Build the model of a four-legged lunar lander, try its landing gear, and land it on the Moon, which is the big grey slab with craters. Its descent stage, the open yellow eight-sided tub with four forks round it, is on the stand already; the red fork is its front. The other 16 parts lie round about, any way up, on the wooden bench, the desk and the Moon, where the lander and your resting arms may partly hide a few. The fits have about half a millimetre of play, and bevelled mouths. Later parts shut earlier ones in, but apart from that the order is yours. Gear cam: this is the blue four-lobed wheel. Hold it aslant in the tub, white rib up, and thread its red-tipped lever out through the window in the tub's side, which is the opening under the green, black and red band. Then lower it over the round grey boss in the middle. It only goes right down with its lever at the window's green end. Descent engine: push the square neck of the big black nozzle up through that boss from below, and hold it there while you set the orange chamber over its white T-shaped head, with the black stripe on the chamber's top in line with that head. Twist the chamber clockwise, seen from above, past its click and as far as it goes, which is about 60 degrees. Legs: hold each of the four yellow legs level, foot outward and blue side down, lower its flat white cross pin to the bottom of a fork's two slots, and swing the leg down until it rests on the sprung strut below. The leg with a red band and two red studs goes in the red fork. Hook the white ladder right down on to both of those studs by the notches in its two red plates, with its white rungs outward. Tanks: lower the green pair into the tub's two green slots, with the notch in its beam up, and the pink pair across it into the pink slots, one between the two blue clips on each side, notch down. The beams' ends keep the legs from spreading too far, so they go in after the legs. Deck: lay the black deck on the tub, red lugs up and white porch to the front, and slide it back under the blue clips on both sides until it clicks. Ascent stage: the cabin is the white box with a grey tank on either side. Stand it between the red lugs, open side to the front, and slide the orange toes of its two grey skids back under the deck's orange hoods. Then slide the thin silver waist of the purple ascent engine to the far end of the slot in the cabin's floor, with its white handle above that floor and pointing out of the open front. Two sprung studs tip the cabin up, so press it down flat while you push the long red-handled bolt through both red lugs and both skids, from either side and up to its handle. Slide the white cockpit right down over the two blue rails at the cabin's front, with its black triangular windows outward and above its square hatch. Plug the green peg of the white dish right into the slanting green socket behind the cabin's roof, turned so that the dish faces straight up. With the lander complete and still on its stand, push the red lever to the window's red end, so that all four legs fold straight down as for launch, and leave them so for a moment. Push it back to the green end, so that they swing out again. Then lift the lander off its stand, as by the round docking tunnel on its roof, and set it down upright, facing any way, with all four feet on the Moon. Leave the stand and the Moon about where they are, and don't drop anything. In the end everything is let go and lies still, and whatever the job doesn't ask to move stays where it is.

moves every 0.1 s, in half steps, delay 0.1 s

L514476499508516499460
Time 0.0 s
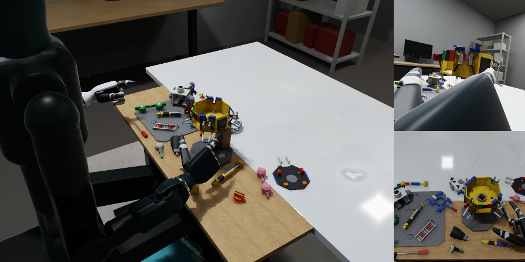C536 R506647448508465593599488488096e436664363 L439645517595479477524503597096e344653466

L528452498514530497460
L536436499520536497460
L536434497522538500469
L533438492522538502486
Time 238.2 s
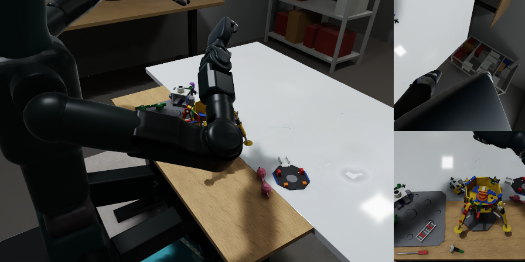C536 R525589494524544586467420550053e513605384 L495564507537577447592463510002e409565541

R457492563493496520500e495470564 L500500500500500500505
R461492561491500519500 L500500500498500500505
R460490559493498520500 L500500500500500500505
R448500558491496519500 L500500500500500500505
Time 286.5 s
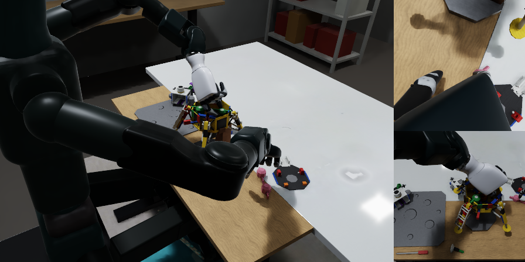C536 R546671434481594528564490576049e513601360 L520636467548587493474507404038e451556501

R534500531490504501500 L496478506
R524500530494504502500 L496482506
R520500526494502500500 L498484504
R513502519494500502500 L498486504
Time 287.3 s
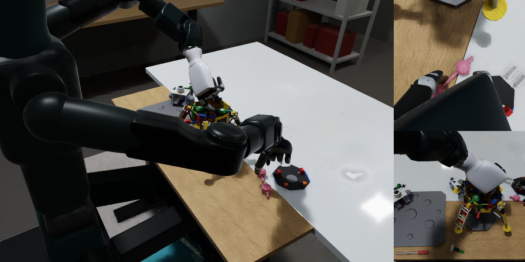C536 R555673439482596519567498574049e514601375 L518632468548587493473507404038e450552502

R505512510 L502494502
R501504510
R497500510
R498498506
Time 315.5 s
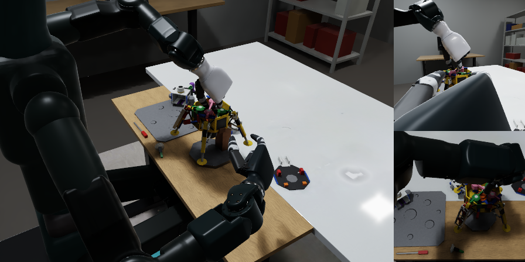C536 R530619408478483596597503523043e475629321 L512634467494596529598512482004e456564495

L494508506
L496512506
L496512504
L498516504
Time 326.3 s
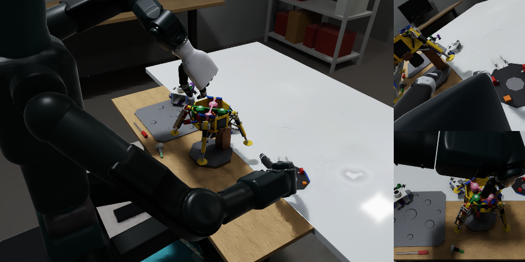C536 R558659432487529595589545499050e502623353 L498621463491597522595515473014e450554502

R524536534480504493500 L463488491476506504500
R525532536479504486500 L457498487471506506500
R532542534471504480500 L447500478463508507500
R531536538470500478500 L446502476459508507500
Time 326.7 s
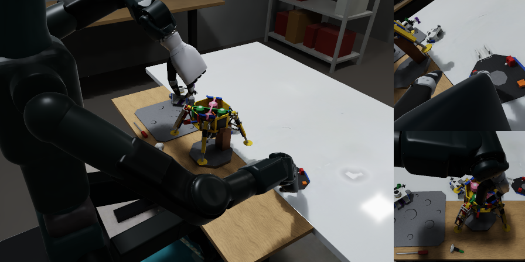C536 R564669436494547588592536487050e505622362 L489618459488599504593513466014e444555512

R529526542472498474500 L448502474460506505500
R533510547476498470500 L450502472460504505500
R531504546476496470500 L450500472458504505500
R529496546478494468500 L454496475458502505500
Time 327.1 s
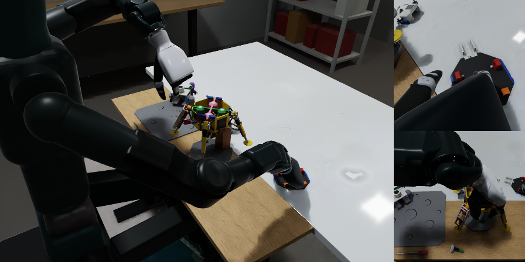C536 R571676442506567574598511482050e507621374 L478618452483595474590504457015e436565524

R527488548480492466500 L456494477458502505500e455548545
R521494548486494475500 L458490477458500503500e453546543
R515504545491496483500 L459488481460498503500
R506504533497496492500 L461486483460498503500
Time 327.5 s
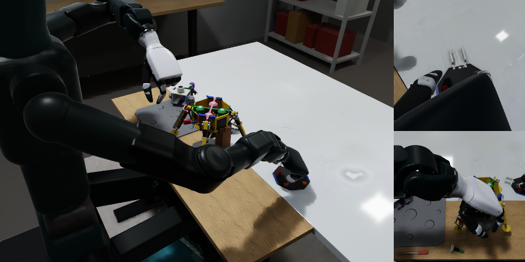C536 R576676448516573567599493485050e507620382 L470616448481585451590495456015e429573531

R499500520 L465484485458498503500
R501496508 L467480488458496503500
R504498500 L469478490458492503500
L470476496460492501500
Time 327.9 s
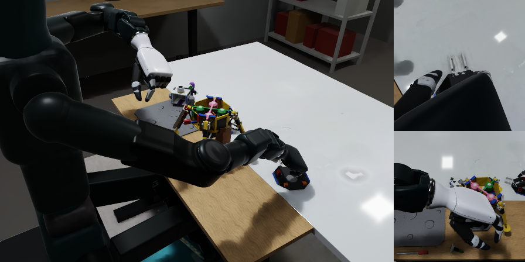C536 R576676451516573567599491486050e506620386 L463612444481568429590484460015e420584537

L472474500460492501500
L476472504458488501500
L475472508460488501500
L475474514460486501500
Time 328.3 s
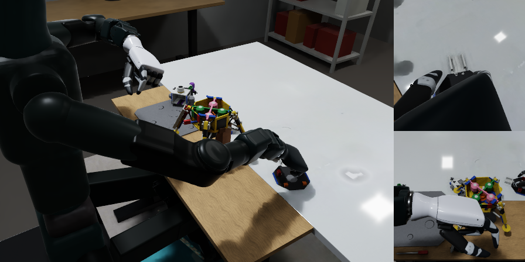C536 R576676451516573567599491486051e507620386 L458606443485546412592473471015e408595541

L479472518460486501500
L480474525462484501500
L482476529462482499500
L481478537462480499500
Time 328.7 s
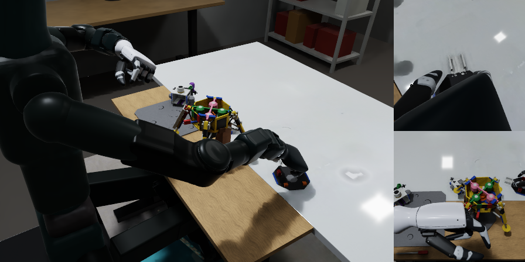C536 R576676451516573567599491486051e507620386 L454599446494521402593466487015e395603542

L483480541464478501500
L482484549466476501500
L480486553466474499500
L482494559468472500500
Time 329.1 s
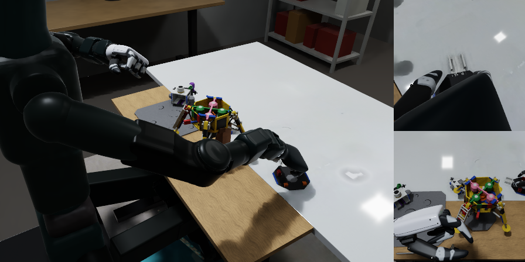C536 R576676451516573567599491486051e507620386 L450594454509496400592463510015e379610541

L479498563470470500500e398536470
L477506568474468500500e390532464
L473512572476464500500
L482514549486476503500
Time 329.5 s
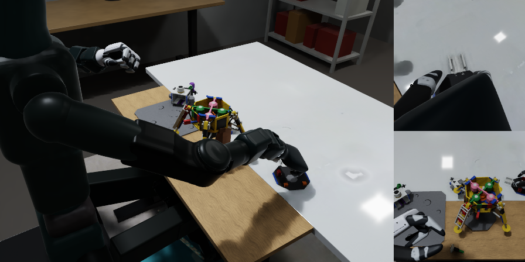C536 R576676451516573567599491486051e507620386 L446592466527476407587464535015e361615536

L481520545490478505500
L474516558490472503500e415504460
L478520551492476505500e425510458
L474526550491474507500
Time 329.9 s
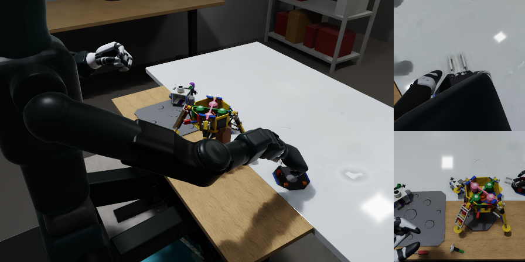C536 R576676451516573567599490486051e507620386 L442595477545469416579469553015e345615530

L468530554491470507500
L470530550493472508500
L466536548495474512500e424496442
L460538551497472512500e416512416
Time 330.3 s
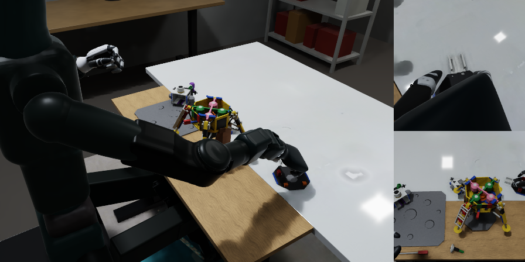C536 R576676451516573567599490486051e507620386 L437598485557468425571473565015e333614523

L462538547495472512500
L458540547493472514500
L451542544495472514500e430512393
Re494510502 L453538543495472514500e440512395
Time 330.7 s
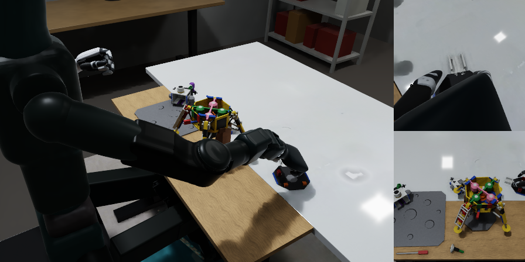C536 R576676451516573567599490486051e506620386 L429605493571473435561478576015e320615508

Re494510504 L449538540495472514500
R490508501 L447540536495474516500
R492508499 L449540534493474516500
L466524520495484510500e479502432
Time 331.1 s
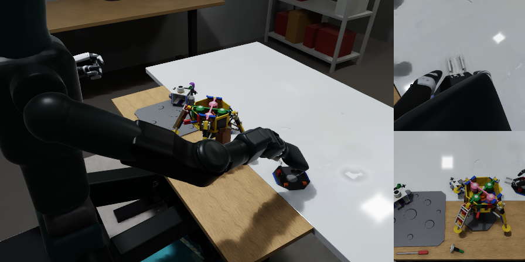C536 R577676451517573567599489486051e506620387 L420612500583479449549485586015e310616491

L469520514495488508500e484504439
L471518514497486508500
L471520514497486508500
L475516510497490508500
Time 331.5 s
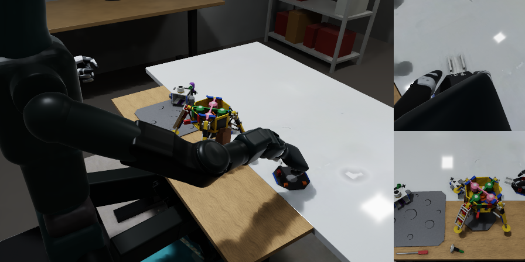C536 R577676451517573567599490486051e506621386 L414615502588482456542489590015e307615480

L479514509498492506500e500512450
L483512507498494504500e504524446
L485508511498490502500
L485508511500492502500
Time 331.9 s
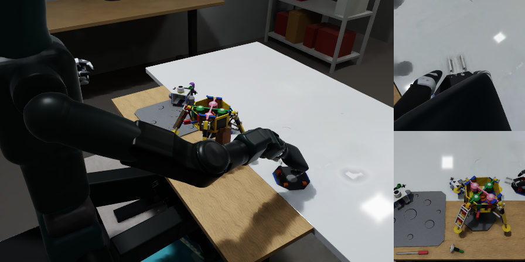C536 R577676451517573567599490486051e506621386 L411618503590485460539492592015e306616472

L485510507498494504500e505514462
Re494510506 L488508505498494504500e509522459
Re494510506 L493500508500494500500
R494506504 L498498506
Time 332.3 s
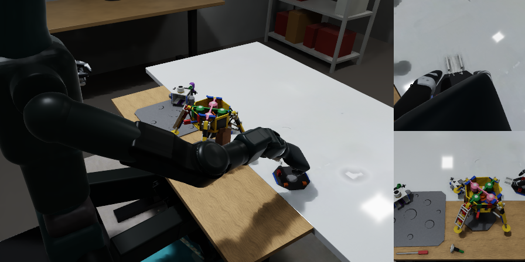C536 R577675450518573566598489486051e505621387 L409620504592488463536493593015e307618466

R496504502
R504496500
R504496500
hold
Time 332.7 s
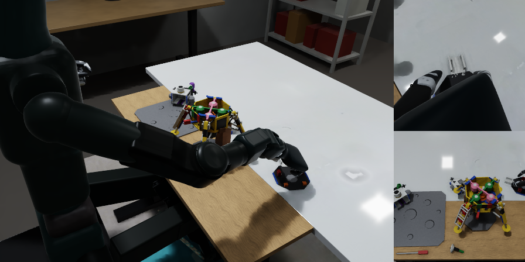C536 R576676451517573567599490486051e505622387 L408620504592488464536493593015e307618466

hold
hold
hold
R500504502
